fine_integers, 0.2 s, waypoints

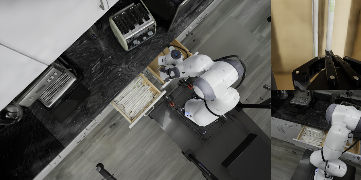R 400 -87 -103, 2 1 -100, -100 -2 -2, 4. Camera 342 318 1239, 7 -6 -100, -70 -72 0
39959,-8702,-10285,-22288,21864,-101,403

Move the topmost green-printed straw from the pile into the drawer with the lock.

41101,-9018,-13004,-22208,21771,-447,0
